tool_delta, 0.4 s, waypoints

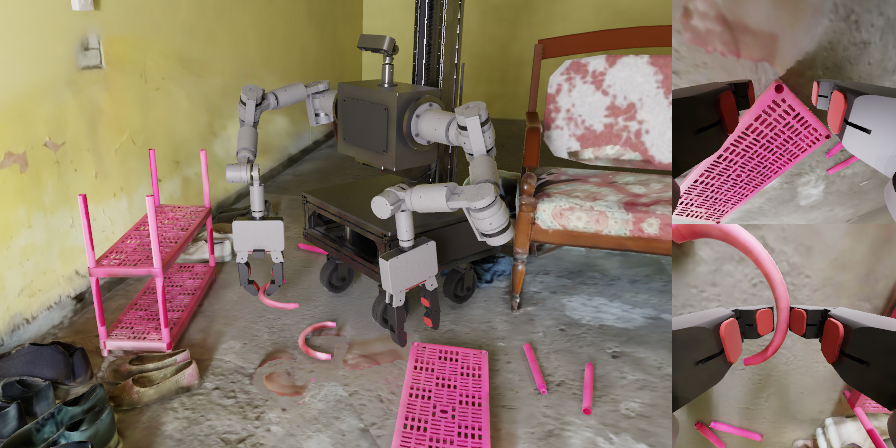R -267 967 1919, -1 100 0, -100 -1 -2, 5. L 244 926 1579, 14 99 5, 85 -15 50, 106. Camera 1042, 0 34 94, 100 0 0

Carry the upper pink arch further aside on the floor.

R382512516514493552495 L500500500500500500499
